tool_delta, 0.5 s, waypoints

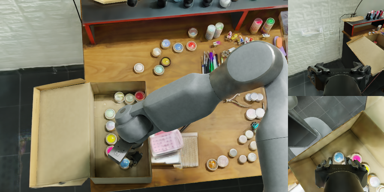R -63 1181 167, -13 97 -20, -82 0 57, 37. L -561 935 101, 23 59 78, 96 1 -29, 102. Camera 1201, 0 95 32, 100 0 0

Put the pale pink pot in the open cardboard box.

R511502427500500500511
